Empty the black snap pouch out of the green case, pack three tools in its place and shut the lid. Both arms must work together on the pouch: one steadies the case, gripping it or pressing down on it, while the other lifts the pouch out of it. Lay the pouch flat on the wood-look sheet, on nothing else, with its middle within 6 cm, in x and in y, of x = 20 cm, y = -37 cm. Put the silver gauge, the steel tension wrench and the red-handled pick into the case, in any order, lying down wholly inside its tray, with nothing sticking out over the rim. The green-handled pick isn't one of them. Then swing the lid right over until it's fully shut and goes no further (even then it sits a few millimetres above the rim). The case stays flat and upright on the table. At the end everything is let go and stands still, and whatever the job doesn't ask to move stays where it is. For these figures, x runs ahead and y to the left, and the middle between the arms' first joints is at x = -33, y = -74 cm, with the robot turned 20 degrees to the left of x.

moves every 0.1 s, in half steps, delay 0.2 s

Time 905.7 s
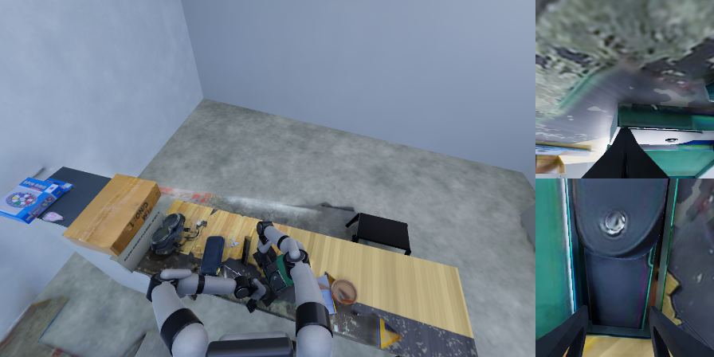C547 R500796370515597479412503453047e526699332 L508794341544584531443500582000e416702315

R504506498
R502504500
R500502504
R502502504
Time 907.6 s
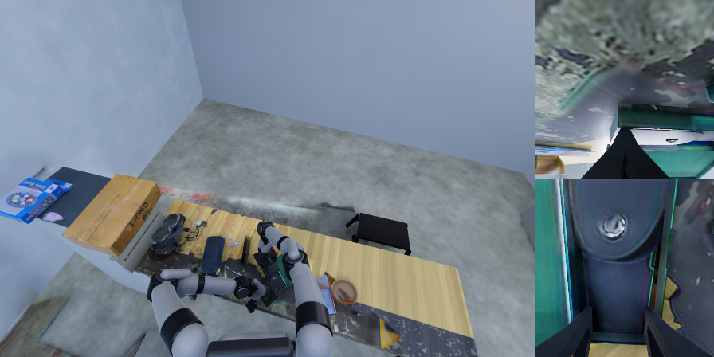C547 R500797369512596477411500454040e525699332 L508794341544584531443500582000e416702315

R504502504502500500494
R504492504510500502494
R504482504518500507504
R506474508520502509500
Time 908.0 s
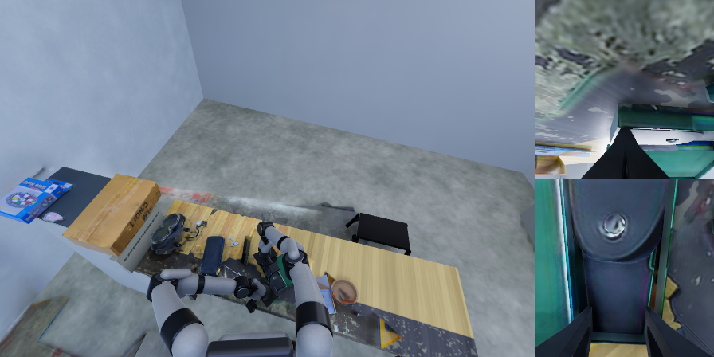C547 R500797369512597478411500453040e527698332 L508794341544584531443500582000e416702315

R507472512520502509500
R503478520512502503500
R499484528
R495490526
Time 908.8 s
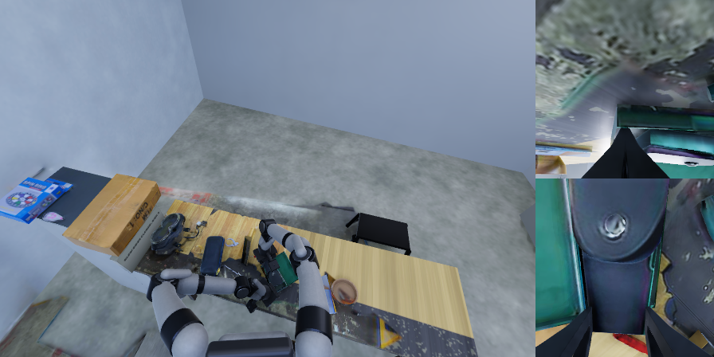C547 R498787374509597479411499454040e529693332 L508794340544584531443500582000e416702315

R504506496
R504502496
hold
hold
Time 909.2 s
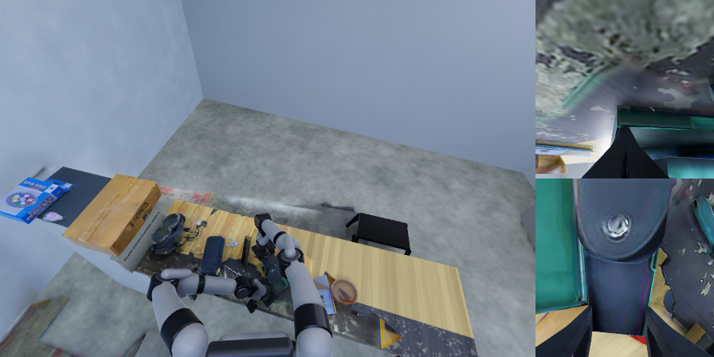C547 R498787374512597478411500453040e521695332 L508794340544584531443500582000e416702315

R506500500
R506502500
hold
hold
hold
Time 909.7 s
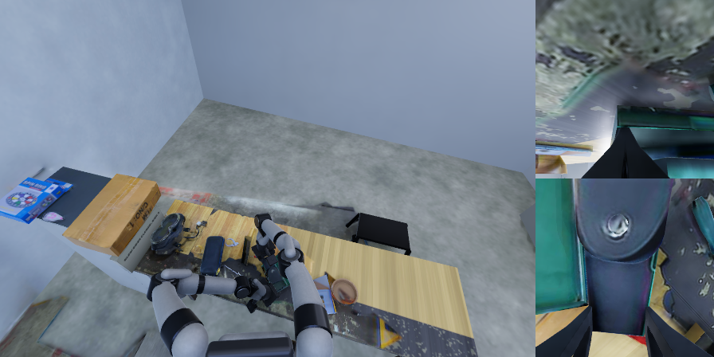C547 R498787374512597478412501453040e521695332 L508794340544584531443500582000e416702315

hold
L500494500
L500488500
L500482500
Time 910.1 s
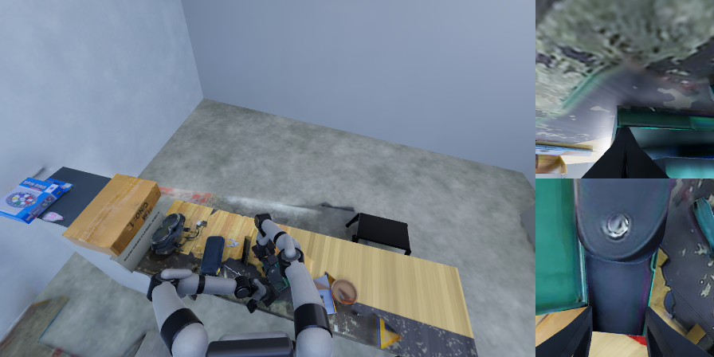C547 R498787374512597478412501453040e521695332 L508794340544584531443500582000e416701315

L500478504
L498472498502498498514
L496468494502498498510
L496464496502500498509
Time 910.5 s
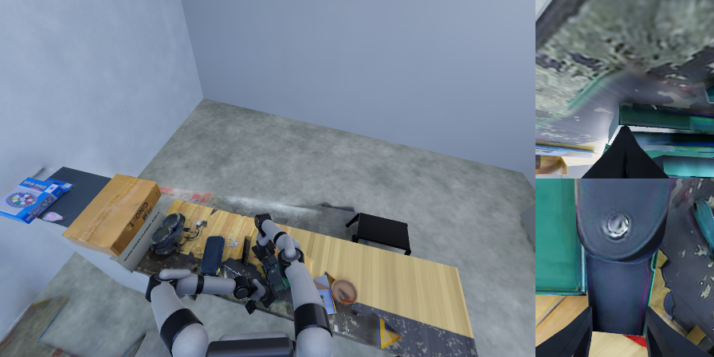C547 R498787374512597477412500453040e521695332 L506793338543585529443501582001e415700314

Re488494495 L496466502
Re486494495 L498464502504496496512
R500498504 L500460502502492496512
R496496506 L502460504502490498508
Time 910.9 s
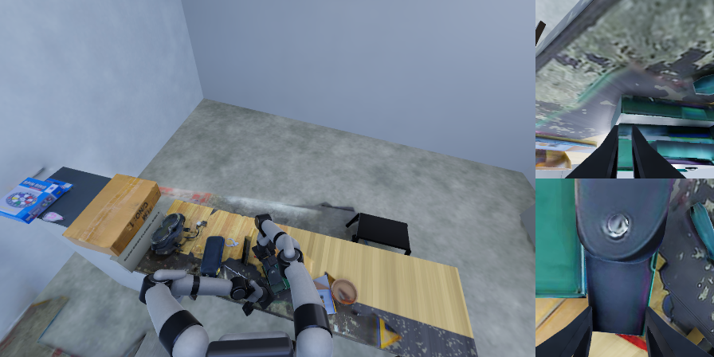C547 R499787373513596475411500454040e520695332 L504789336542586529442501581015e412696312

R498498506 L505460514502478498513
R498502506 L509460518502468498513
R506494502502514500500 L517456525502466498519
R512484499502528500500 L519458527500466498513
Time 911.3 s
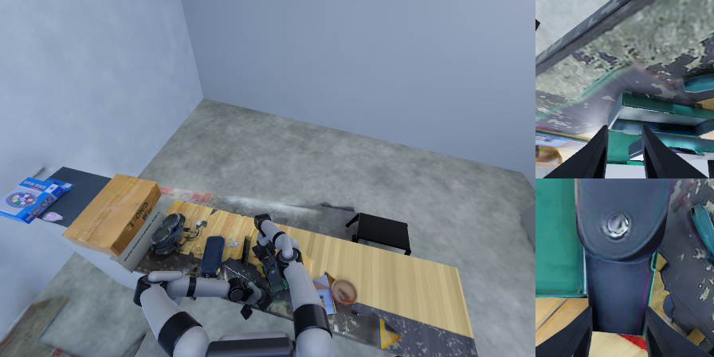C547 R499787374513596476412501453040e520694331 L501785335536587533431501572032e410694311

R522482507504524496500 L517466523502476496507
R527480513506524496500 L519466521502478496513
R522480505504528498500 L519464521500472498512
R518484503502522498500 L519464523502478496507
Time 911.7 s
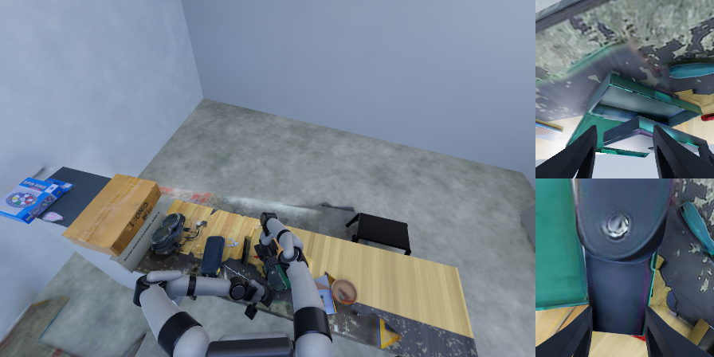C547 R501784373508596474405500470040e524691331 L501781337526589538418500557049e410694311

R526482507502524496500 L521464519502478496513
R524482501502530496500 L517464521500470498513
R520486501502524498500 L523464519502478496507
R524482505504524498500 L521466517502478496513
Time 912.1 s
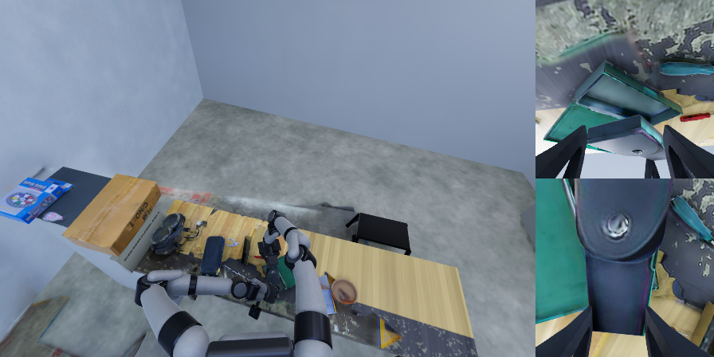C547 R503781372502596473401499488040e530686330 L501777340517590540409499541066e411695312

R526482501502530496500 L517464519500472498512
R524484501500524496500 L521464519502478496507
R518490507502512496500 L519472515502486496513
R506500502 L516476511500488496513e512490509
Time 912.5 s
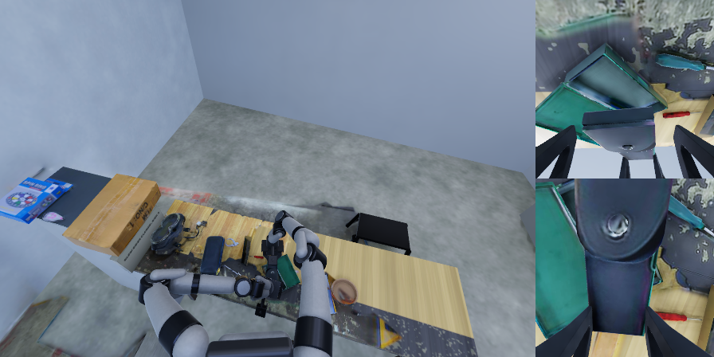C547 R507777372498596474400499505040e535681329 L502774342510590542403498526077e412696313

R504502498 L517472515502486496507e512488511
L515474515504488496500
L513474515504488496500
L511476515502486498500
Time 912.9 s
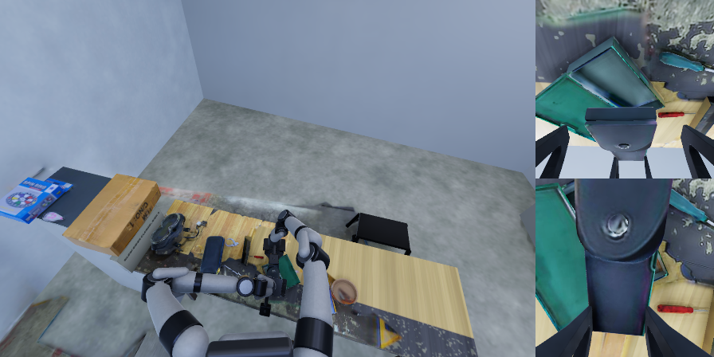C547 R507777372498597474400499506040e536680328 L503773342507591540402499518089e414696314

L516476511502490498500
L518476511504496496500
L514480511504498494500
L514482511504498494500
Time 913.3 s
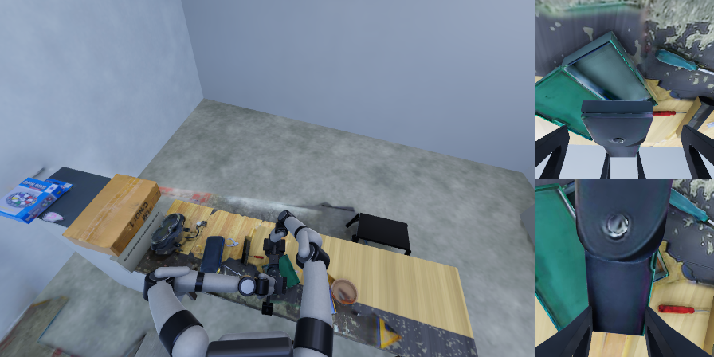C547 R508777372498597474400500507040e536680328 L503772343503591540401498512089e415696315

L514482511504498496500
L514480511
L512482511504500496500
L512482511504500496500
L512482511504498494500
L512482511504498496500
L514482511
L514482511504500496500
L512482511504498496500
L512482511504498494500
L513488515
L515490519
L517492521504500496500
L517492521504502496500
L519490519504502494500
L517490519504500494500
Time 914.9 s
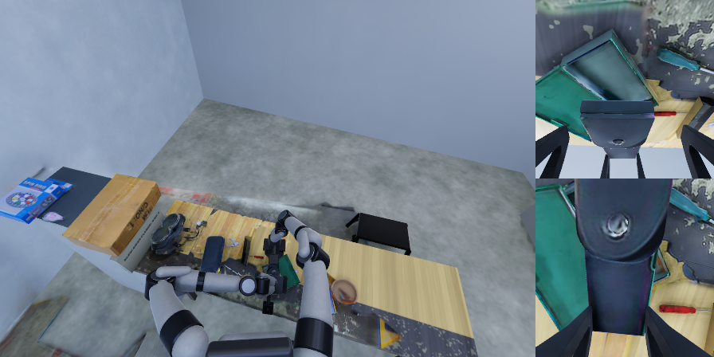C547 R508777372499597474400500507040e536680328 L503773344503591540401498512089e415697316

L517488519504500496500
L517486519506500496500
L517488519506500494500
L515490519504500494500
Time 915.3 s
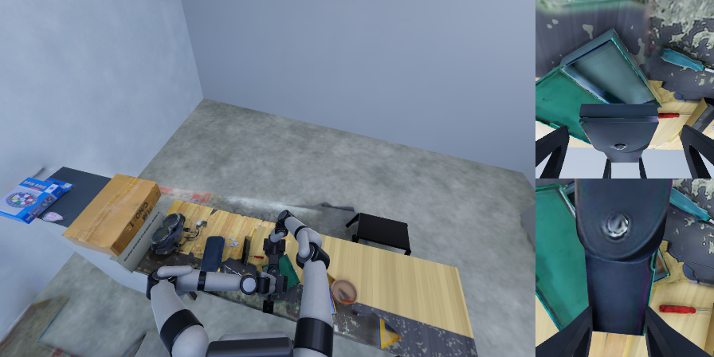C547 R508777372499597474400500507040e536680328 L504774345503591540401498513089e416698316

L515492519
L517490519
L519488519504500496500
L517488519504500496500
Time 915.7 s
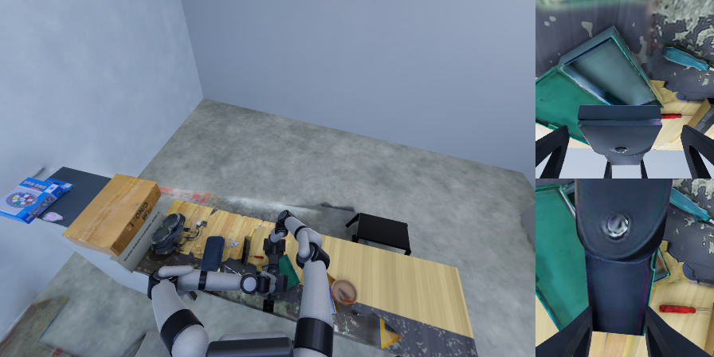C547 R508777372499597474400500507040e536680328 L504776346503591540401498513089e417699316

L517488517504500494500
L515488517504500494500
L515486517504500496500
L515484517506500496500
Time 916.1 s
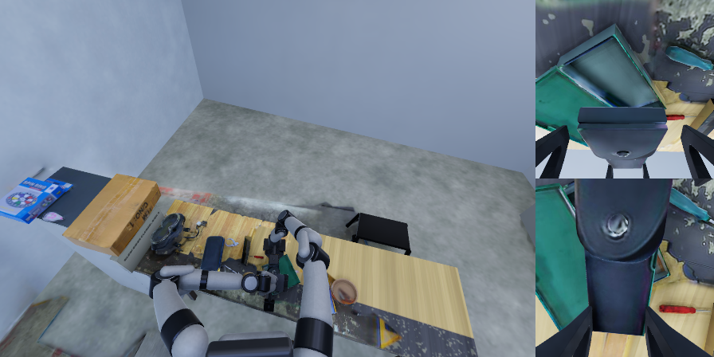C547 R508777372499597474400500507040e536680328 L505777347504592540401498513089e417699317

L515482515506500494500
L513482513504500494500
L514482511
L513482513
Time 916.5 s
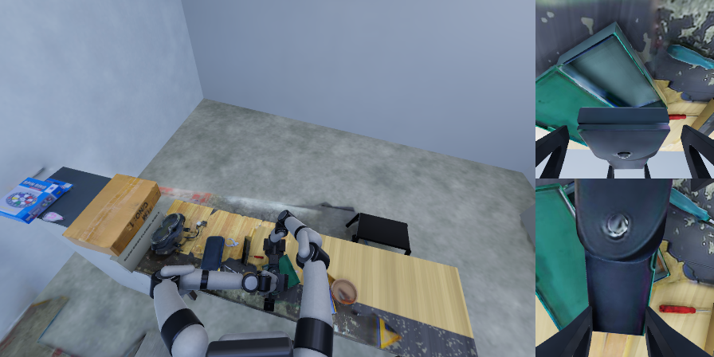C547 R508777372499597474400500507040e536680328 L505777347504591541401498514089e418700317

L513482513504498496500
L514482511504498496500
L513482513
L513482513
L511482513
L511484513
L511484513
L511484513
L511482513504498496494
L511482513504498496494
L510486508504500496488
L508488508502500498488
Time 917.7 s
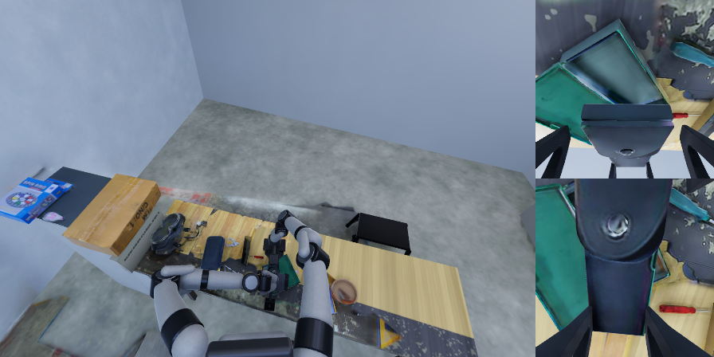C547 R508777372499597474400500507040e536680328 L506776348505591541401499514083e418700317

L508488508502500498488
L508488508502500496488
L508488508502500496488
L508488508504498498488
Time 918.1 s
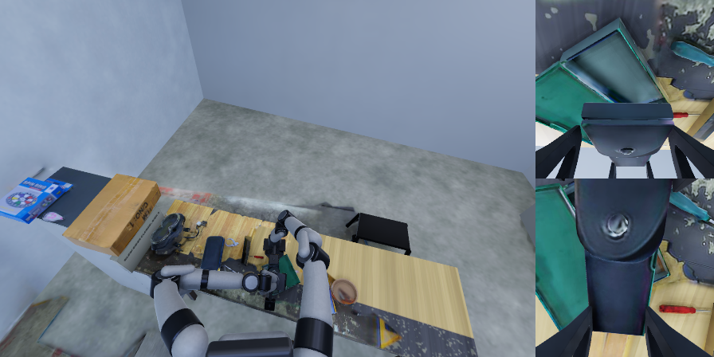C547 R508777372499597474400501507040e536680328 L506776348505591541401499514064e418700317

L510488506504500496488
L510488506502500496488
L508488510504498498494
L508488508502500498494
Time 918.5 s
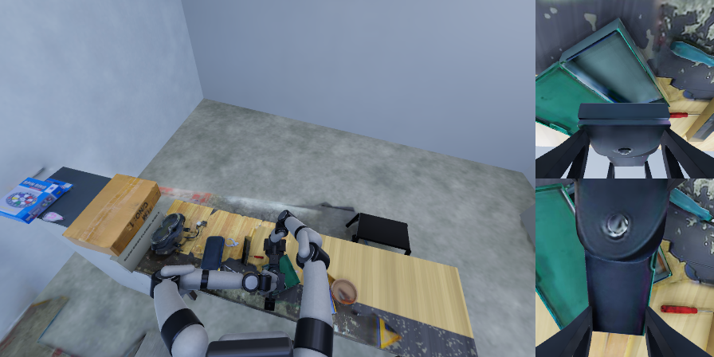C547 R508777372499597474400501507040e536680328 L506776348504591541401499514055e418700317

L510488506502500496494
L510488508504500496504
L508488508
L508488506
L508488508
L508488510
L508488508
L508488508
L508488508
L508488508
L508488508
L508488508
L508488510
L508490506
L506492506
L506492506
L506492506
L506492506
L506492506
L506492506
L506494506
L506494504
L504494504
